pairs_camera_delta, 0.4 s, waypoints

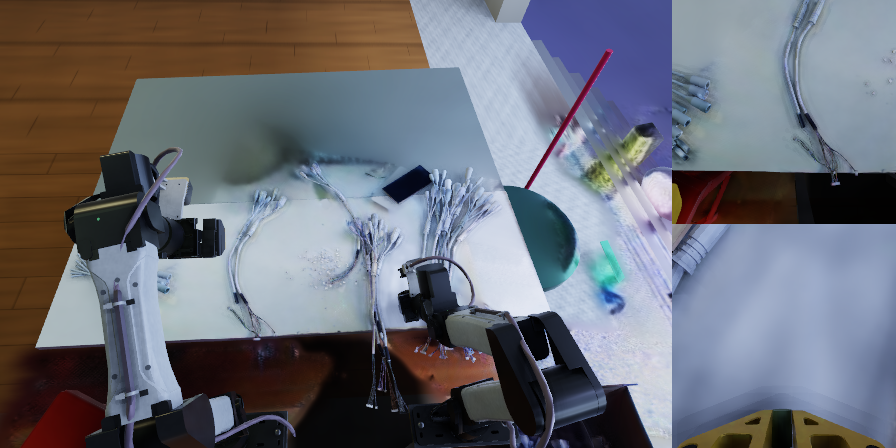R 176 175 964, -18 -4 98, 96 -23 17, 7. L -265 30 698, -3 13 99, 100 -4 3, 94. Camera 908, -1 -57 -82

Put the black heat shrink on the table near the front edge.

R: position x=+6 y=+7 z=+1 rotation rx=-0.8 ry=+1.3 rz=+0.0 grip=+14 | L: position x=+0 y=+0 z=+0
